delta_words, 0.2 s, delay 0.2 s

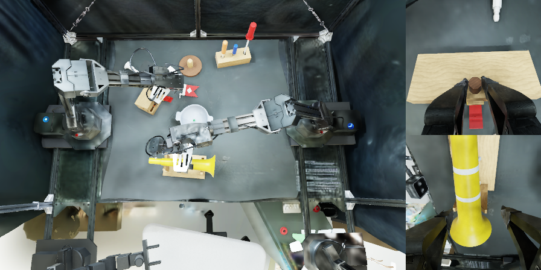R -38 911 112, 14 98 -15, 10 14 99, 59. L -193 976 412, -55 79 27, 45 1 89, 16. Camera 1058, 1 98 21, 100 -1 0

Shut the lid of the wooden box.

R left 3 down 2 near 9 ccw 1 tipleft 1 open 1 L right 15 down 14 near 2 tipaway 7 tipleft 14 close 16
